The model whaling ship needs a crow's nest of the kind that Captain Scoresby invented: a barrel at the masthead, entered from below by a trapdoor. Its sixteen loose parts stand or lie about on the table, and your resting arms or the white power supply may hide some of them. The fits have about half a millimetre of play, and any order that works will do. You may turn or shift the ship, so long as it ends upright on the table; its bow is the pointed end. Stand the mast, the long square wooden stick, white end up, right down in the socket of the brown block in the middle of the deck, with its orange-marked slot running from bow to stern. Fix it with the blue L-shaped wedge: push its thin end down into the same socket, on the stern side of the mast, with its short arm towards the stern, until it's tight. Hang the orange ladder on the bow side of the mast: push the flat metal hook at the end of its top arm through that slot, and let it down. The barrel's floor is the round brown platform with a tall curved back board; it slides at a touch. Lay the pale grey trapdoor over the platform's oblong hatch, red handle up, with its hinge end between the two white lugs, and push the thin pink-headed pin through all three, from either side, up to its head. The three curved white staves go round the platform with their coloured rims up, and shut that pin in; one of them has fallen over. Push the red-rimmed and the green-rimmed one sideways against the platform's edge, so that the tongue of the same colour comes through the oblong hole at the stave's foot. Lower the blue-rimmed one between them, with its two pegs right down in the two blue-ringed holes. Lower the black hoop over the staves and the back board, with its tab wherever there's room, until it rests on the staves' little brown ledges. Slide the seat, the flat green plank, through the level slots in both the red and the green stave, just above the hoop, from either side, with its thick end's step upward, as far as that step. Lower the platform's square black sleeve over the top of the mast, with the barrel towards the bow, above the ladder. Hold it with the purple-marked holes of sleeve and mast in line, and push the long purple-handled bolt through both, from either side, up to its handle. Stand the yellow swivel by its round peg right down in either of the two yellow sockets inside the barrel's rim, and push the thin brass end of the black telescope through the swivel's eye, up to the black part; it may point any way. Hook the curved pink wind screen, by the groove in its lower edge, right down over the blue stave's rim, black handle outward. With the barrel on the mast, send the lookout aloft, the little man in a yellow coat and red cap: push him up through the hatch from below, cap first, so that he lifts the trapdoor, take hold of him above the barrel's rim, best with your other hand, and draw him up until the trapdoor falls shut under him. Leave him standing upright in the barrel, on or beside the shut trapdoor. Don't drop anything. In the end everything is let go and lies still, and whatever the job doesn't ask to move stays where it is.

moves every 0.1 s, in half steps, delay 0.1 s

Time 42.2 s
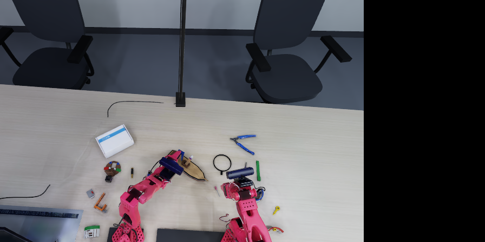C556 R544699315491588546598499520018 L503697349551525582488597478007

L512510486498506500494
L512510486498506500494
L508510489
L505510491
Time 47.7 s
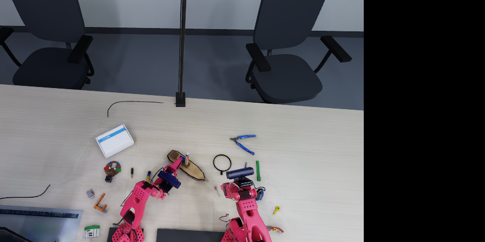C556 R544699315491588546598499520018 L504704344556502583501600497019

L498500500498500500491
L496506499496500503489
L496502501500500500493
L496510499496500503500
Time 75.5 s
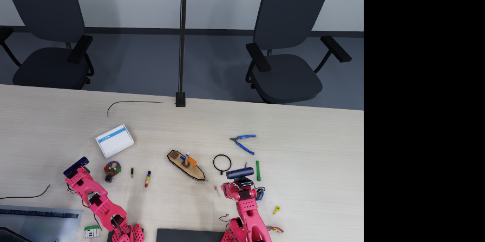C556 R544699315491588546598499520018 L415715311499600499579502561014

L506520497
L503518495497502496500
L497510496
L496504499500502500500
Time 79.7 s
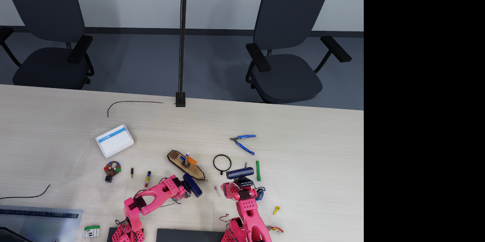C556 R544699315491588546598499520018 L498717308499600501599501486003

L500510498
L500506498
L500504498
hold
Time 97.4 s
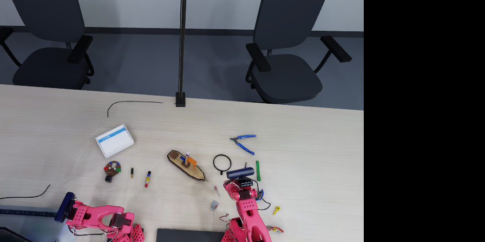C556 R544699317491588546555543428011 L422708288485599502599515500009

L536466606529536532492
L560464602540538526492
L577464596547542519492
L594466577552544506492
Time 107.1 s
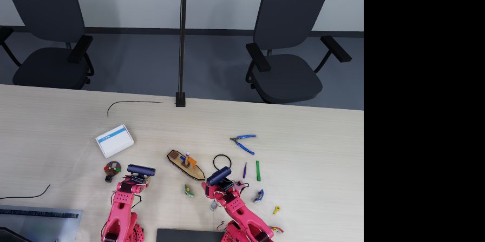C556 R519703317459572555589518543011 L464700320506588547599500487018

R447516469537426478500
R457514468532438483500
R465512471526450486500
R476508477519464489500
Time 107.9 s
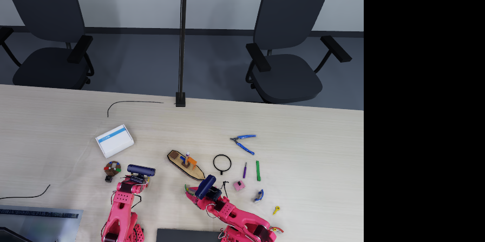C556 R509705310442564550559490581011 L464700320506588547599500487018

R499504496
R499502496
R499504496
R500502498
hold
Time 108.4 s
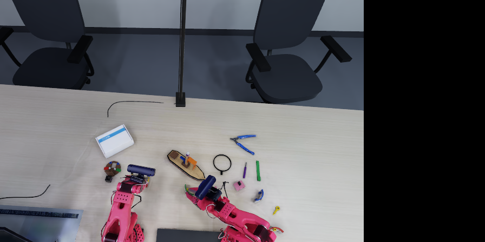C556 R508705310442564550558490581011 L464700320506588547599500487018

hold
R500500500495500493507
R500500500490500487507
R501500504482500476505
R505502505472502464500
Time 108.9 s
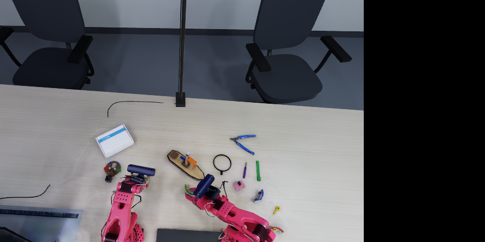C556 R509707310449575543557491582017 L464700320506588547599500487018

R505500505468502460500
R503498506466502459500
R503498504468502460500
R503498506470500464500
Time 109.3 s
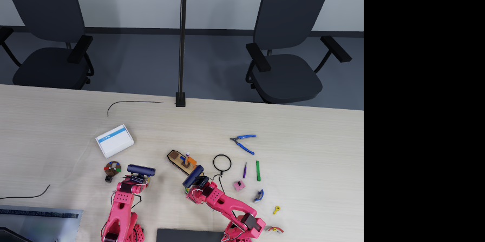C556 R510708310477595521554494584018 L464700320506588547599500487018

R503498506475500469500
R501496506480502475500
R503498504483502480500
R501498504488502486500
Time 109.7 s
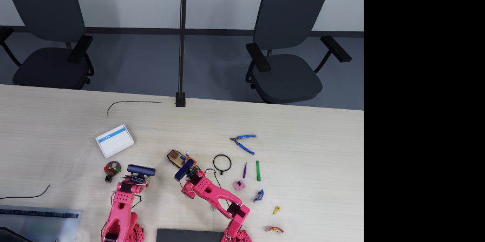C556 R511709309498600504553498585018 L464700320506588547599500487018

R503506504493502491500
R502516502
R502520502
R502520502
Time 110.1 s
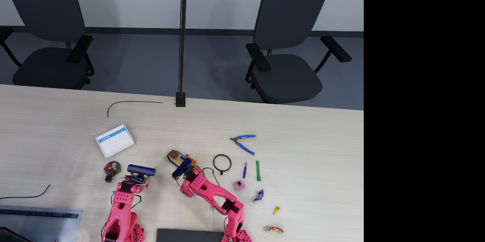C556 R511711310502600501553498585018 L464700320506588547599500487018

R502516502
R502510502
R498504498
R493498497502502502500
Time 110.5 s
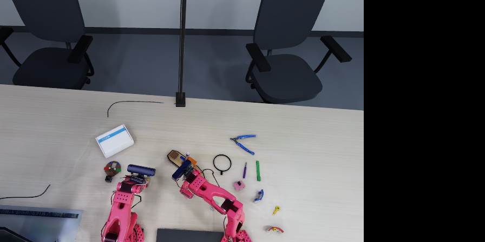C556 R511713309502600501553498585018 L464700320506588547599500487018

R495498497
R495498497
hold
hold
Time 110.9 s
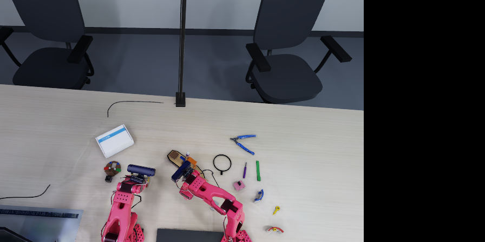C556 R511713309502600501552498585018 L464700320506588547599500487018

hold
hold
R498500500500502500483
R498500500500500500483
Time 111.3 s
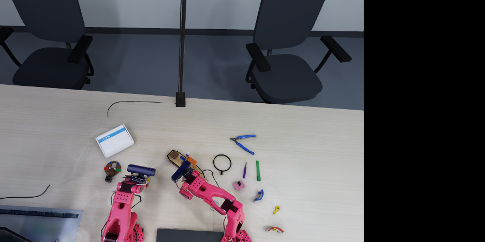C556 R511713309502600501553498585008 L464700320506588547599500487018

R498498500500500502492
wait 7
R500490500
R498478500
R512470512
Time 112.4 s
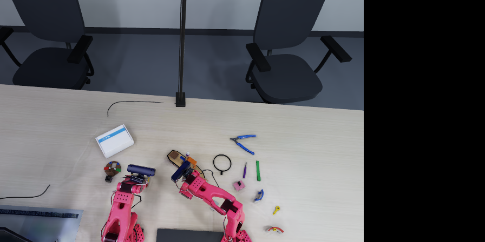C556 R510712309503600500553498585003 L464700320506588547599500487018

R524462525500502500498
R542468536
R553474543500504500498
R554480538500506498498
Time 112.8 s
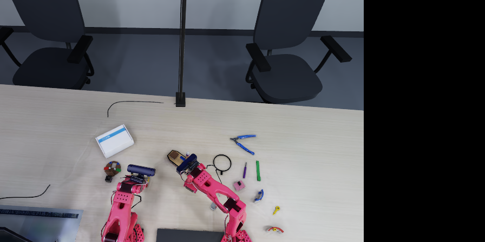C556 R517706315502600500554498584003 L464700320506588547599500487018

R556488534500506500498
R563496531
R552500525498504498498
R543512514
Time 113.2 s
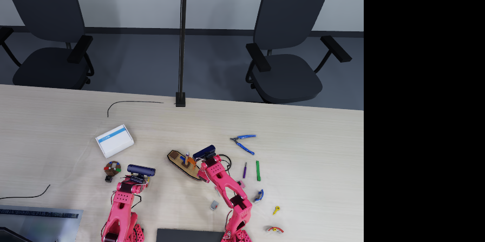C556 R528705322502600501557498582003 L464700320506588547599500487018

R538520511498502500498
R536522509
R523512507
R514514502
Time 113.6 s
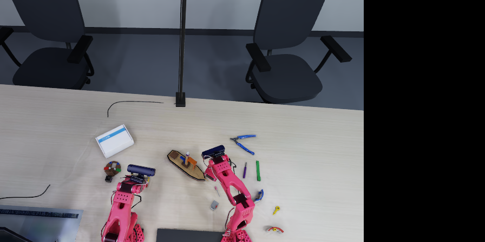C556 R533708323502600500558499581003 L464700320506588547599500487018

R512518500498502500498
R512518498
R510516499
R510516497496500499498
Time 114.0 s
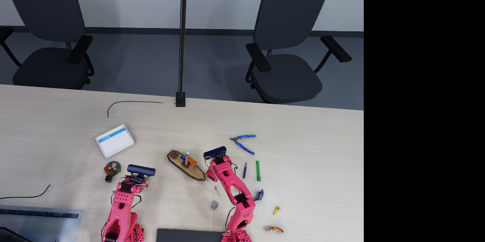C556 R534711324502600501558498581003 L464700320506588547599500487018

R508510499
R508510501
R506514499
R506510499
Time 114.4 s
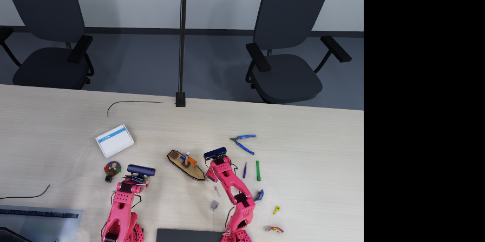C556 R534713324502600501558498581003 L464700320506588547599500487018

R506506499
R506502499
R506502499
R506502499
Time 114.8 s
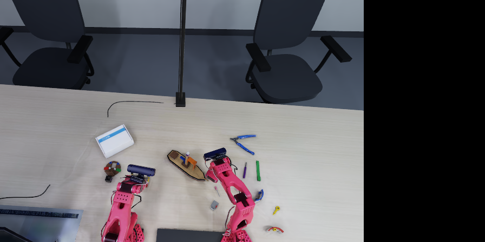C556 R534713324502600500558499581003 L464700320506588547599500487018

R506502499
R504502499
R504502499
hold
hold
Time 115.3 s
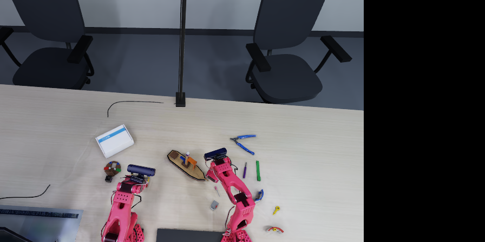C556 R535713324502600500558499581003 L464700320506588547599500487018

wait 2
R502500500500500500514 L488502502505500505509
R502500500500500500508 L476506504509500509509
R500500500500500500505 L458512506514498514506
R496498503 L447516510519496519500
R497492505 L435520514518494526500
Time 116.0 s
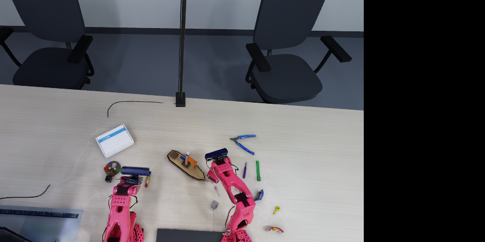C556 R535714323502600499559499581011 L455701322496582557599511491027

R499486504 L427524515514492528500
R499470504 L431528514510490527500
R499456504504500501500 L438530515508492525500
R504456499513502504500 L443528513503494522500
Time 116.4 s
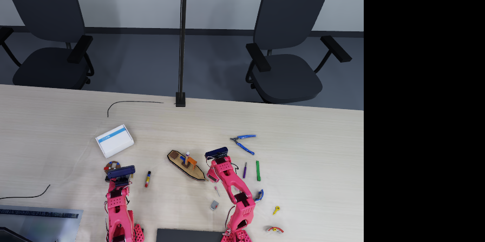C556 R535710324502600499559500581011 L440705326476571566595532501027

R511460492517504506500 L449528508501494520500
R521468479521506507500 L458524502503494518500
R524468474530508510500 L465524495500494514500
R526476472534510509500 L477518493498498510500
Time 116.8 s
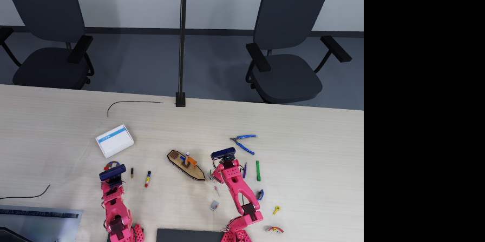C556 R539701321496598517562489577011 L430709328463564567590544508027

R526486468534510509500 L487514494497498507500
R520498471529510508500 L493508497
R517504479525508506500 L499506496
R512506486519506503500 L502504498
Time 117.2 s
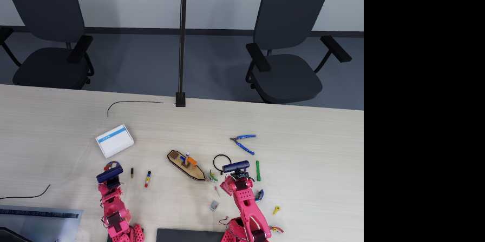C556 R543700315492591540568476569011 L428710327460563566588546509027

R507504493512504502500 L502504498
R504502497506502501500 L502504498
L502504498
L502504498
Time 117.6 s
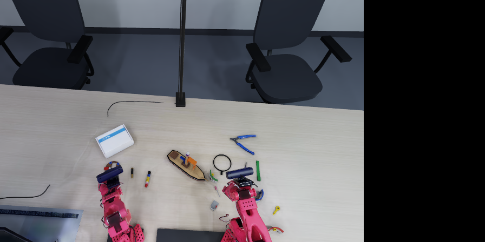C556 R544701314492589544570473567011 L429710327460564566588546508027

hold
hold
hold
hold
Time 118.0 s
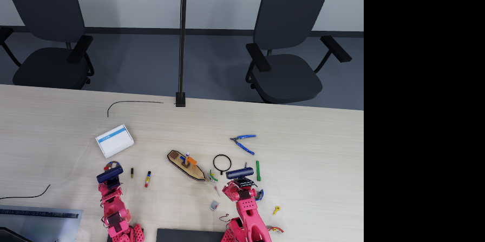C556 R544700315492589545570473566011 L429710327461564566588546508027

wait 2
L503498504495502497507
L503494506493502495507
L503494506482502489500
L505496503471500482500
L503492506466500479500
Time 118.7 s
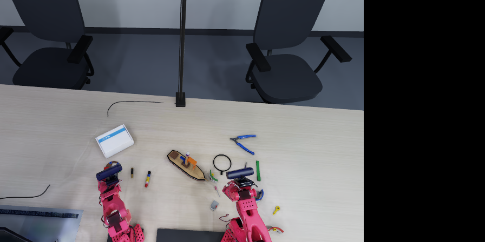C556 R544700315492589545570473566011 L429711326467577554592539501033

L505492503462500477500
L505488505462502477500
L505490505460500476500
L505488505465500479500
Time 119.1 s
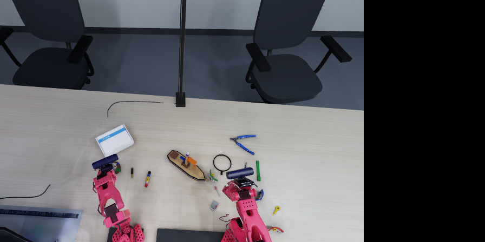C556 R544700315492589545570473566011 L430711325484596525598518490033

L505490505467500481500
L503490506474500486500
L501490506480498489500
L503498506487498494500
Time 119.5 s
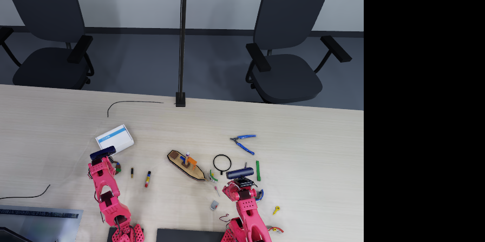C556 R544700315492589545570473566011 L431710325497600502599503487033

L503506506493498497500
L500516502
L496524501
L496526501
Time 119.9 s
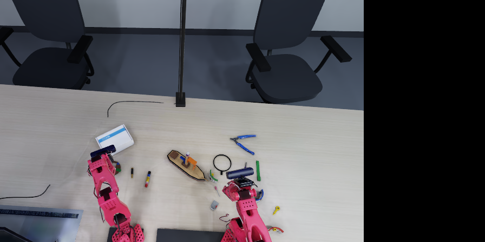C556 R544700315492589545570473566011 L431713325499600499599501487033

L500530498
L500520500
L500512500
L496504503
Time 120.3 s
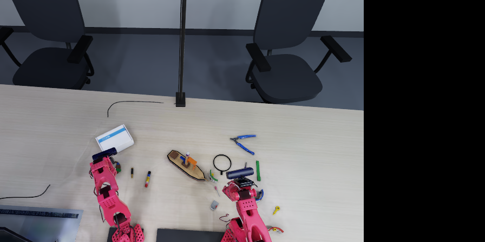C556 R544700315492589545570473566011 L431718325499600499599501487033

L496500501
L492498503
L492498503
L495496505
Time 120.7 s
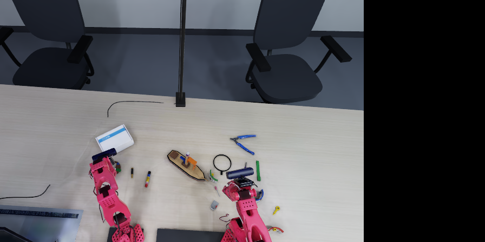C556 R544700315492589545570473566011 L431719325500600498599500488033

L497496505
L497496505
L497496505
L496498503
hold
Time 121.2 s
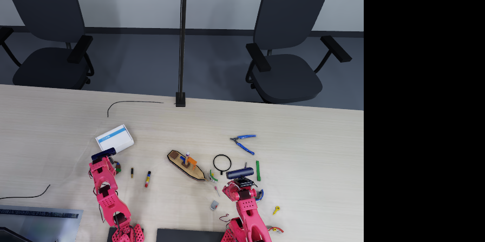C556 R544700315492589545570473566011 L430719325499600498599501488033

hold
hold
L500500500500500500467
L500500500500500500467
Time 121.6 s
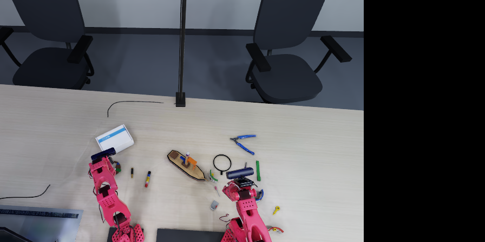C556 R544700315492589545570473566011 L430719325499600499599501488021

L500500500500500500480
L500500500500500500482
L500500500500500500482
L500500500500500500482
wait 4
L498488502502500502490
L499476504
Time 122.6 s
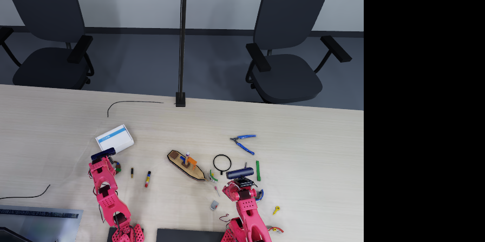C556 R544700315492589545570473566011 L430719325499600498599500488019

L511468508502504502490
L524466515505508503490
L557476518502516502490
L580484518500522500490
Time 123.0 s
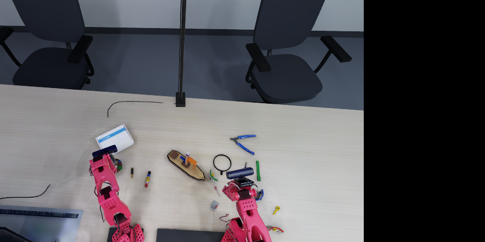C556 R544700315492589545570473566011 L435713328498600501598502481019

L593488510498528500490
L597490502498528500490
L602488491500530500490
L602488479498532500490
